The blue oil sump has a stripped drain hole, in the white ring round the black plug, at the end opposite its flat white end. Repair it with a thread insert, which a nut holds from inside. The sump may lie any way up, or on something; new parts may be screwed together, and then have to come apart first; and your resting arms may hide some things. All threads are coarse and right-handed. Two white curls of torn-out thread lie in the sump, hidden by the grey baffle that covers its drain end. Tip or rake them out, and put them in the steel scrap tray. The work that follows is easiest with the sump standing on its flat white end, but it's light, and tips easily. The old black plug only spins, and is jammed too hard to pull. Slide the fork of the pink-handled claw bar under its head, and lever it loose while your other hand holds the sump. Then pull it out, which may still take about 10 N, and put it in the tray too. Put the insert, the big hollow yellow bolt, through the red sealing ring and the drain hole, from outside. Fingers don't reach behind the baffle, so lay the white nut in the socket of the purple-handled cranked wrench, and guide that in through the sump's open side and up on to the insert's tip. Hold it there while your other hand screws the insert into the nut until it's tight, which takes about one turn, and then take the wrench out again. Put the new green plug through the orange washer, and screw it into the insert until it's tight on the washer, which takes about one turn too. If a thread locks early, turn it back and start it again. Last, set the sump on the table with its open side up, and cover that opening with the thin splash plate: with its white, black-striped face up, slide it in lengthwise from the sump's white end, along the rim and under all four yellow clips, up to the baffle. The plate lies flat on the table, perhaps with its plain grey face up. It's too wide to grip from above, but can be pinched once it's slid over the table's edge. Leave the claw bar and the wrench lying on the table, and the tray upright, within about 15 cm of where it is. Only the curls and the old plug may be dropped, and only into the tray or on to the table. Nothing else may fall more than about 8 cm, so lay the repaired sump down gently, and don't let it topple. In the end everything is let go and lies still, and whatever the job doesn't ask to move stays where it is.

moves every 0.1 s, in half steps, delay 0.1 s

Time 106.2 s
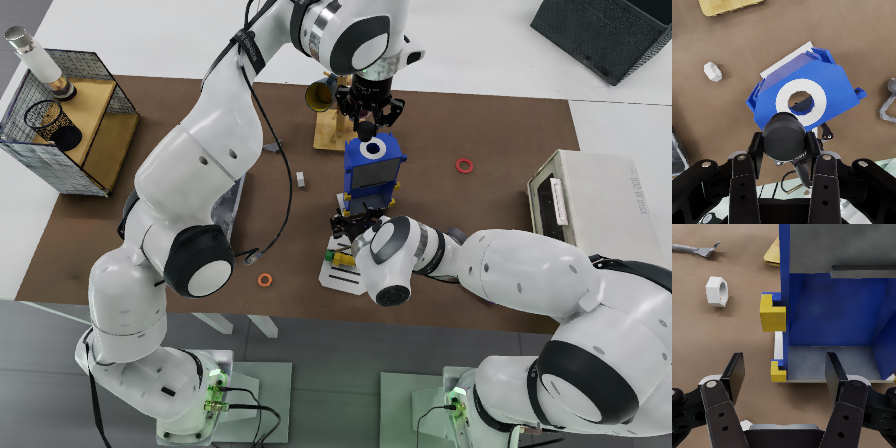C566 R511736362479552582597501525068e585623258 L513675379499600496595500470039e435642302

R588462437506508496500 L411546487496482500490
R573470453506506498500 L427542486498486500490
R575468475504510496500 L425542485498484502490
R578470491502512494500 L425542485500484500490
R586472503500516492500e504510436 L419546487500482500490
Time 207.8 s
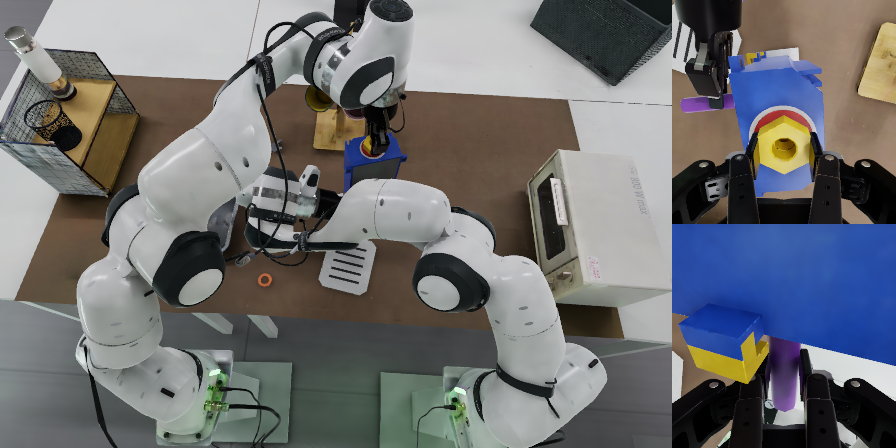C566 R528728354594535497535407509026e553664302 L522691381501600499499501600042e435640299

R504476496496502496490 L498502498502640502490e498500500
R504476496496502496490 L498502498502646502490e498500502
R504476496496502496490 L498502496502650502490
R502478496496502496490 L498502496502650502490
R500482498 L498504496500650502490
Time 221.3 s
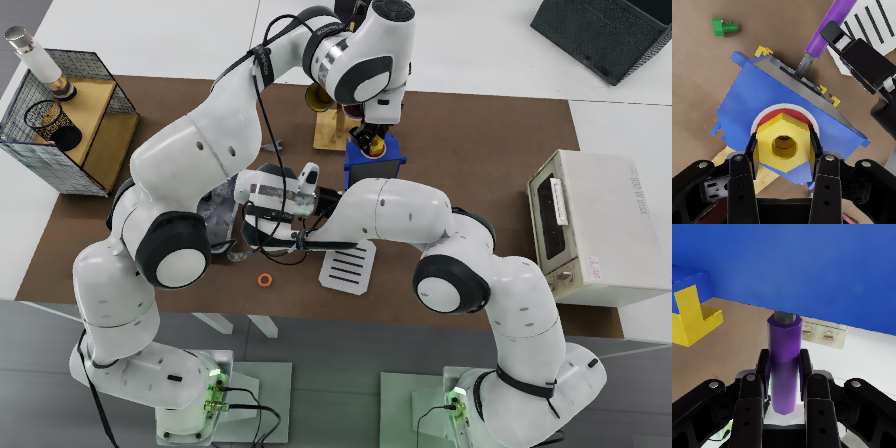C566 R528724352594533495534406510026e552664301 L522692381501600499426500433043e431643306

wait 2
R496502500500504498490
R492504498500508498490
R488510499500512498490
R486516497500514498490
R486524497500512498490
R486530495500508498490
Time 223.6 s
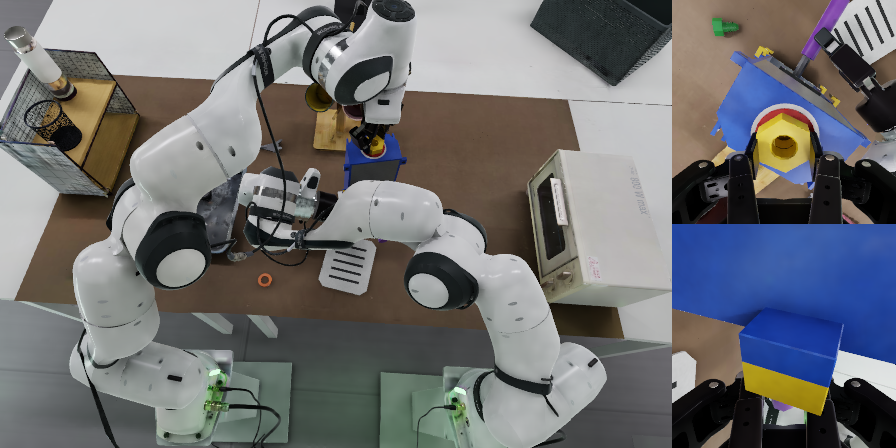C566 R527734353594533493534406509026e551669304 L522692381501600499426500433043e431643306

R496498498
R498496498
R498496500
R500496502
R502496504
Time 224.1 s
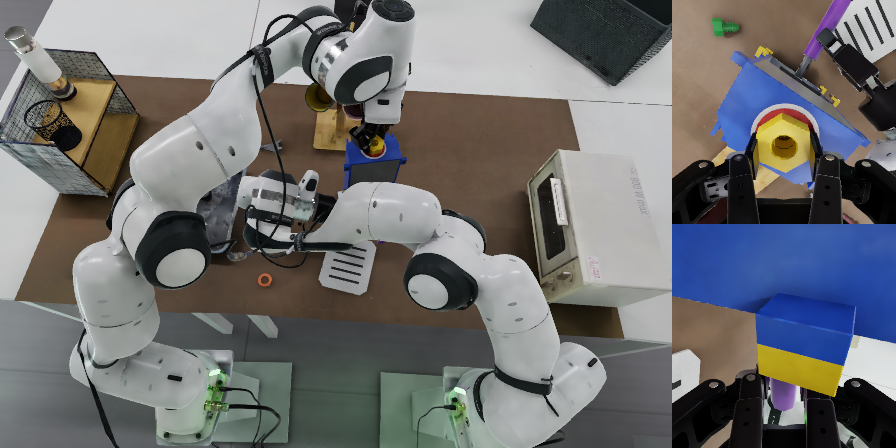C566 R527734352594533494534406508026e550669303 L522692381501600499426500433043e431643306

R502496504
R502498504
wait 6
R498502494490506499490
R497506488482510497490
R495510480474516496490
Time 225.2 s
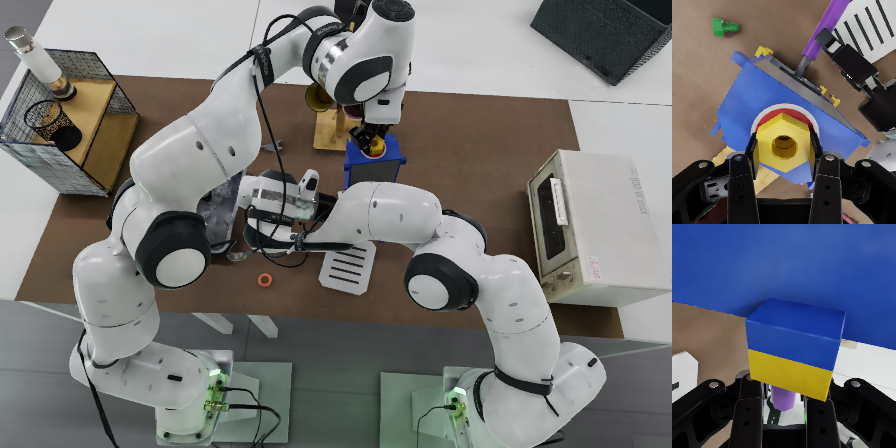C566 R527734353594533494533406509026e550670303 L522692381501600499426500433043e431643306

R492514470468520494490
R490516463462520494490
R490516463458516495490
R492510464456514495490
R492504466456512495490
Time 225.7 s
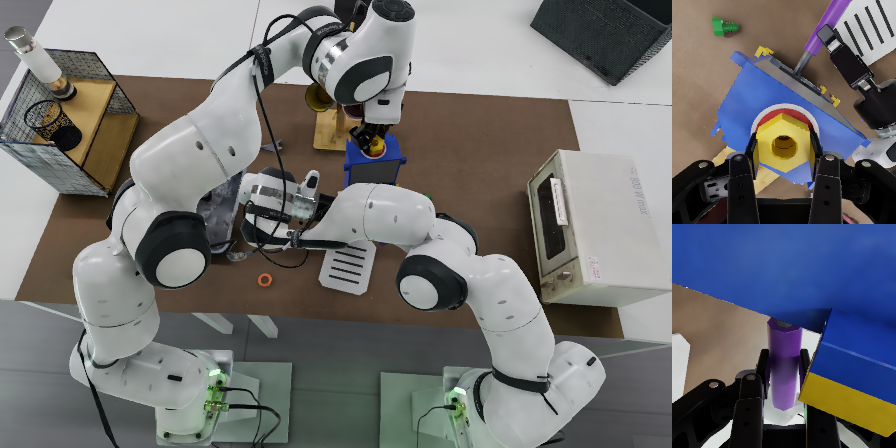C566 R528735350595526485530408525026e547675304 L522692381501600499426500433043e431643306

R492500468456512495490
R492496468456512495490
R494494470455512493490
R496492470455510493490
R498492462459510492490
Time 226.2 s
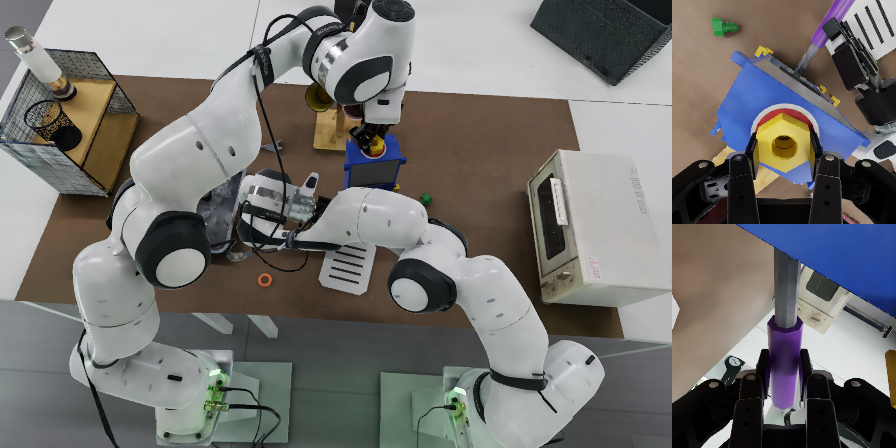C566 R528733346596518478527416547026e545681304 L522692381501600499426500433043e431643306

R499492454463510492490
R502492438472510494490
R503492422478510497490
R509492413488508499490
R515486415496506498490
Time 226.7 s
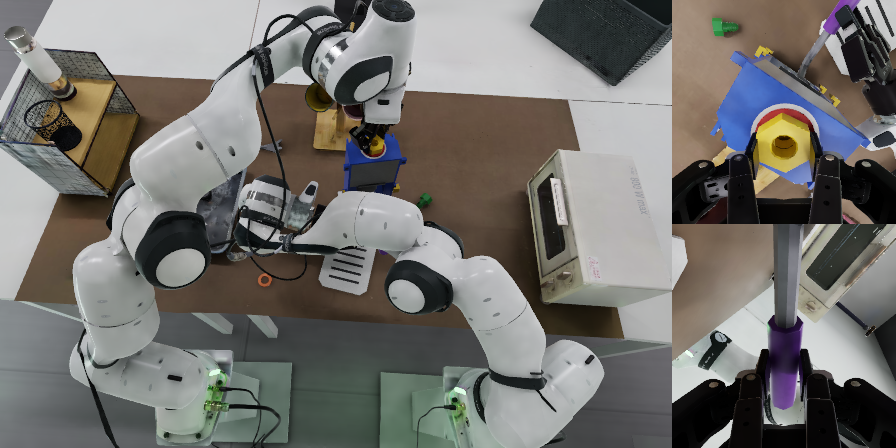C566 R527733338596512474526423559026e545681304 L522692381501600499426500433043e431643306

R520482427502506498490
R518486439506504500490
R517492447508504502490e528440496
R515496455508504502490e524448495
R514496459506504502490
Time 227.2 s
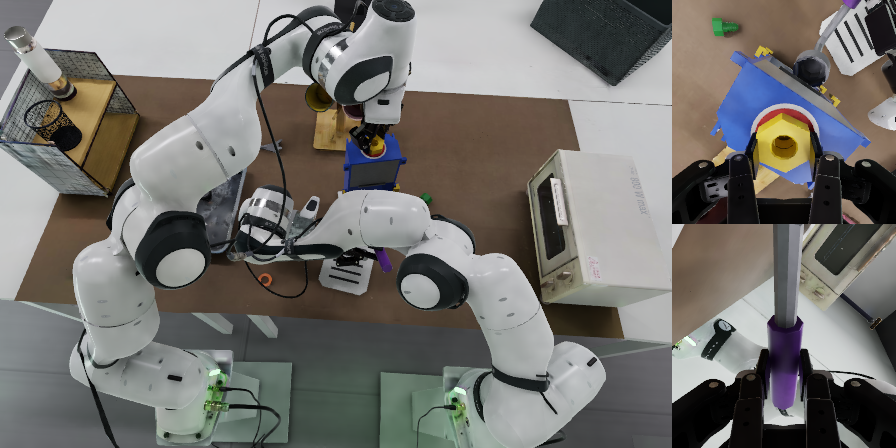C566 R529732328596512474525422557026e548674304 L522692381501600499426500433043e431643306

R512496465506506502490
R510496467506506502490
R510496467506506502490
R508496467506506502490
R506496474504506502490
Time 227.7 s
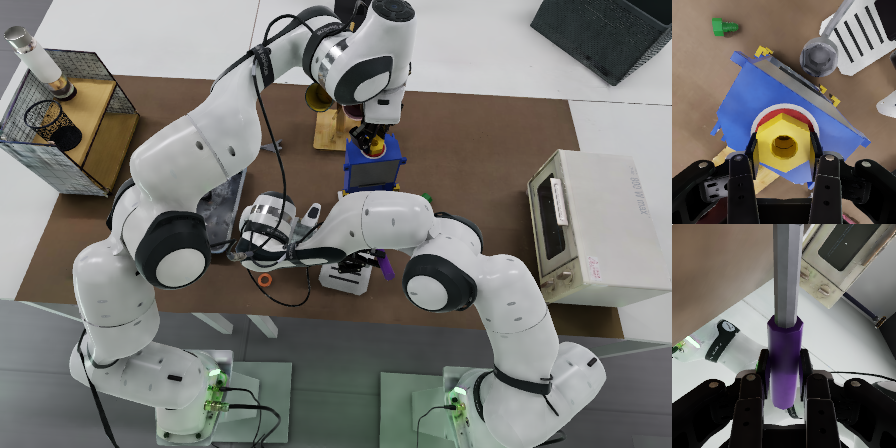C566 R530732324596513475525420555026e549669303 L522692381501600499426500433043e431643306

R505496480502506502490
R503496484500508502490
R503496486500508502490
R501498486500508504490
R501498486500508504490
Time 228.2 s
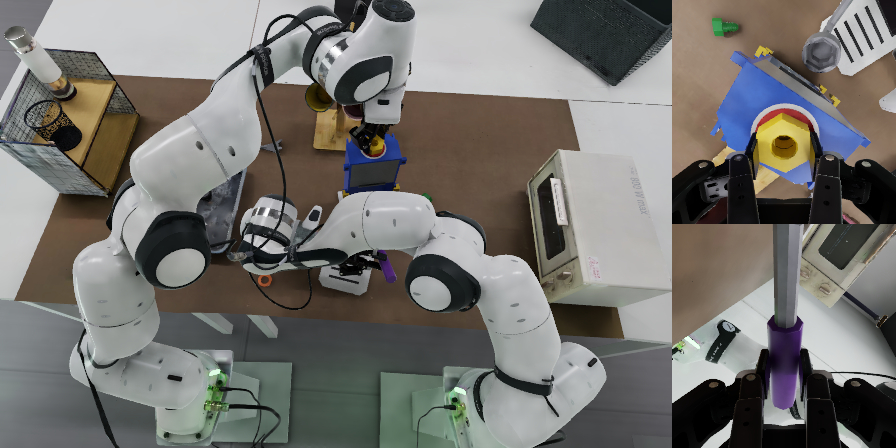C566 R531732323596513475525420554026e550668302 L522692381501600499426500433043e431643306

R499496488500506502490
R500496492
R498498496
hold
hold
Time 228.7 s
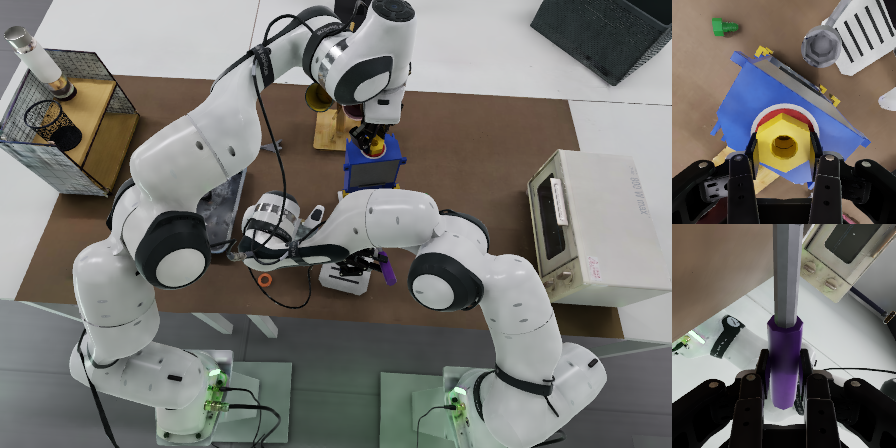C566 R531731321595514473527420553026e551667303 L522692381501600499426500433043e431643306

hold
hold
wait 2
L500500500500500500523
L500500500500500500523
L500500500500500500523
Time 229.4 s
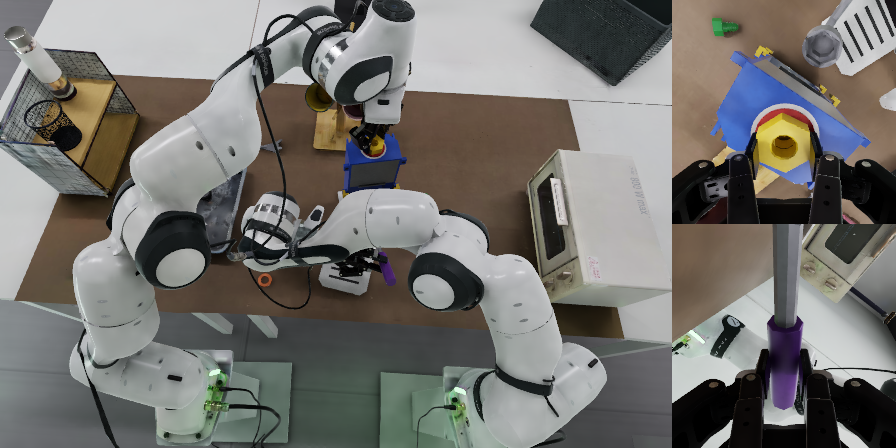C566 R531731321595514473527420553026e551667303 L521692381501600499426500433048e431643306

L500500500500500500517
L502500502500500500508
hold
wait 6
R511482481508504508490
R524464460515510515490
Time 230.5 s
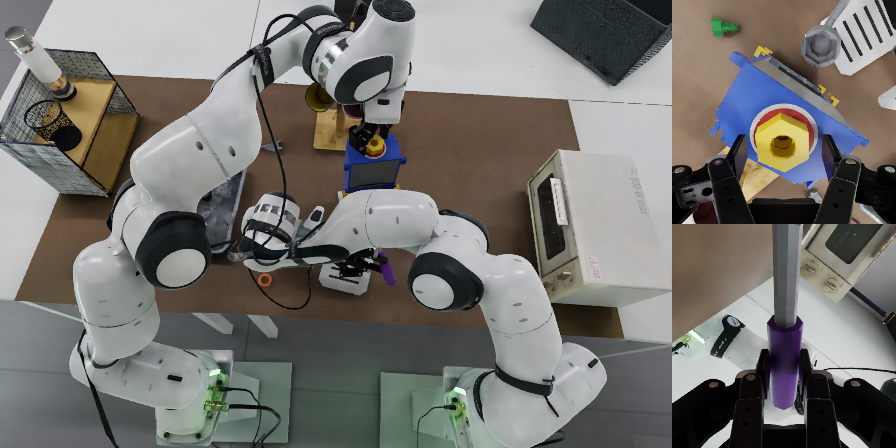C566 R531732321595514473527420553026e553664302 L521691381501600499425500433066e431643306

R543460453514514531490
R563460456513514543490
R580466463513514549490
R592476464511514551490
R598492466509512552490
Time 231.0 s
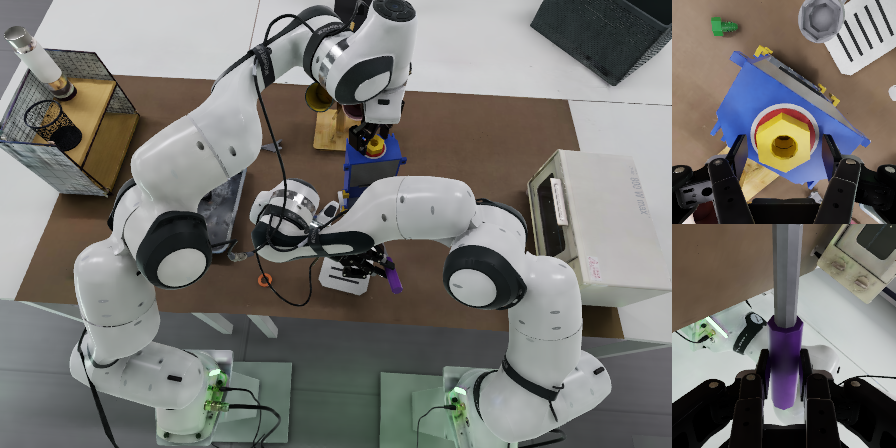C566 R536727316585538465551426544026e566649298 L522692381501600499425500433066e431643306

R600506468509510552490
R600518470509508552490
R600526472509508552490
R601530476511508551490
R601532482513506551490
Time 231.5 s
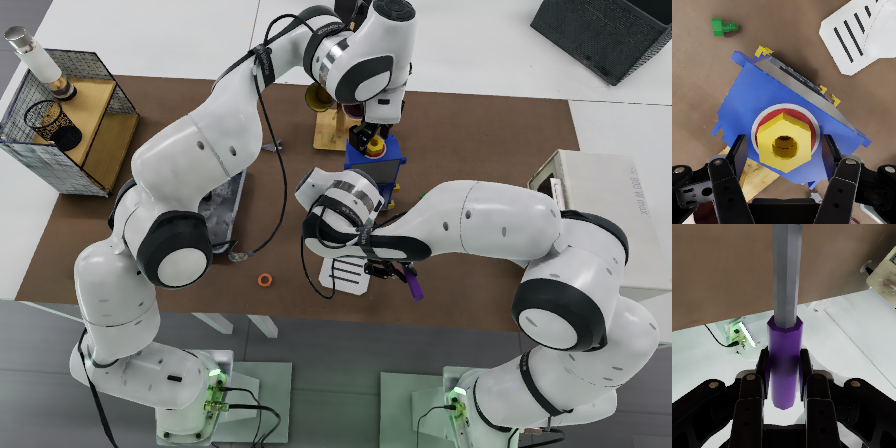C566 R548731313565564458576446536026e583630278 L522692381501600499425500433066e431643306

R600534490515506551490
R600534498515506553490
R597534508517506553490 L496470496500498500500
R595534516517506553490 L494440494
R571524512514504539490 L494440494
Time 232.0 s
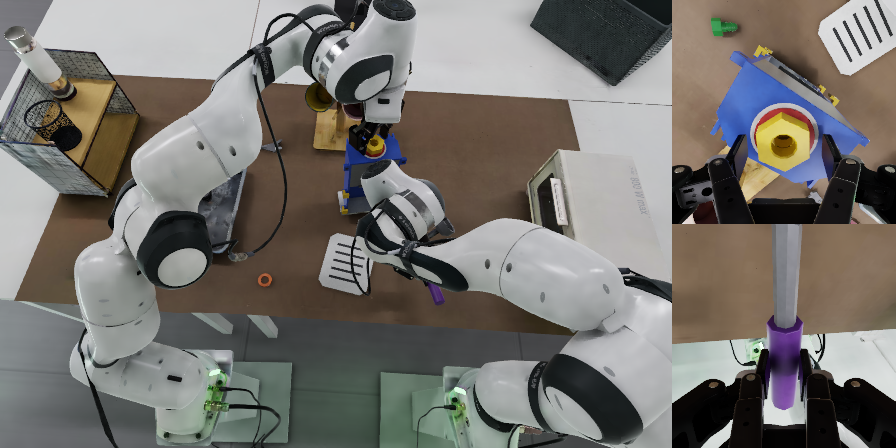C566 R563738314539582458591471528026e588622254 L521689381500600499426499433066e431643306

R565522522514502539490 L477448479500486504500
R558522533512502539490 L460464462496474508500
R552520533512502537490 L453476457497472510500
R555516547512502535490 L445484447497468510500
R556514559512502535490 L436492440497466510500
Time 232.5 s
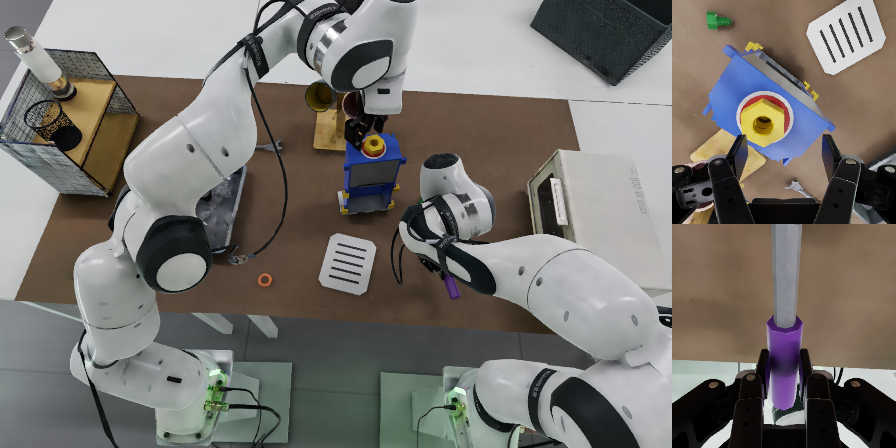C566 R574742320519590462597489522026e590622246 L517681377497600497433496426066e431641303

R554512569512502537490 L428502434497462512500
R557512575512502537490 L420514431499462514500
R555514579510502537490 L418524429499460516500
R551516581510502537490 L418532429499460518500
R539528574508500532490 L418546429501460518500
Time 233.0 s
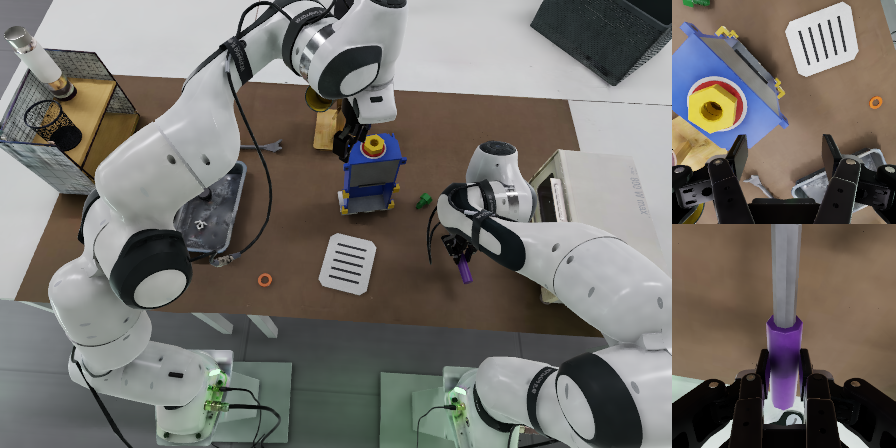C566 R584745332499594467598508518026e593621250 L506681367491599493449489415066e425634295

R530538564508500528490 L416558429503460516500
R521544553505498522490 L418564433503460516500
R512548537505498516490 L418568435505460514500
R506546528505496510490 L418570435507458514500
R501546520504496508490 L420572435507458514500
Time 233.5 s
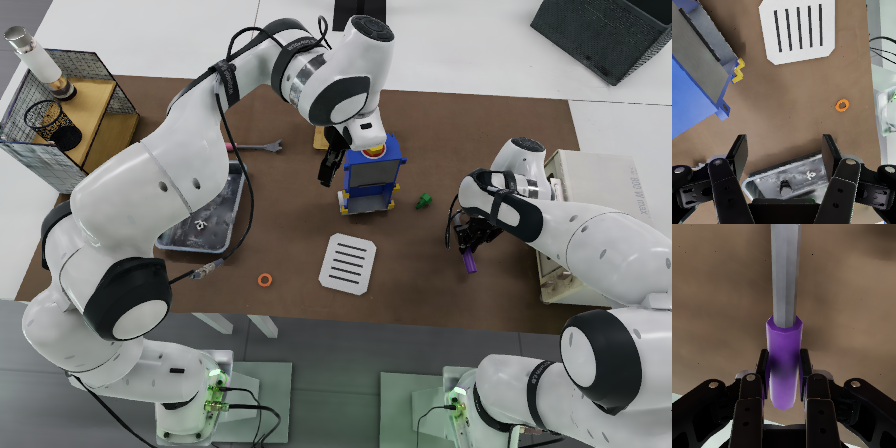C566 R589752339488594469597518517026e597622259 L495689356482598489468483407066e421628283

R499530514504496506490 L418574435509458513500
R501516512504496506490 L418574435509460513500
R501506510504496504490 L418574437509460513500
R503500510504496504490 L418574437509460513500
R503498512506496504490 L420576437511458513500
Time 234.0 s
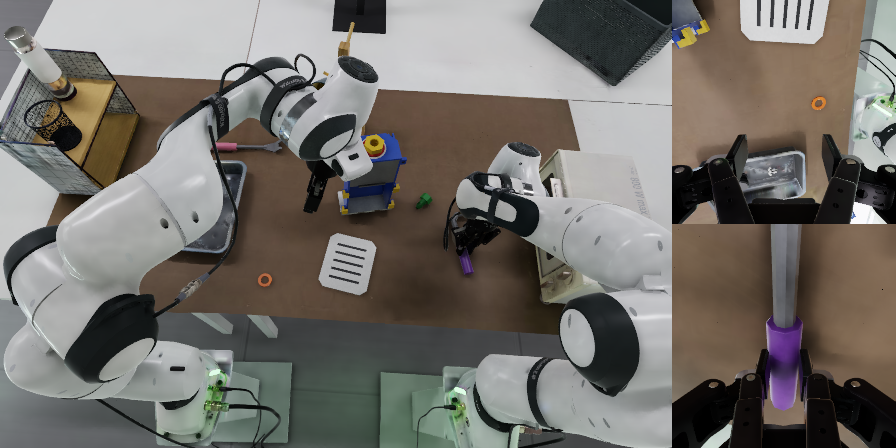C566 R589756339487594468597519517026e598622263 L483700346474595485489482402066e419624271

R503498512506496504490 L422576439511460513500
R503498510504498504490 L424580440513460513500
R502498504 L424582442513462511500
L426584444513462511500
L429588446513464511500
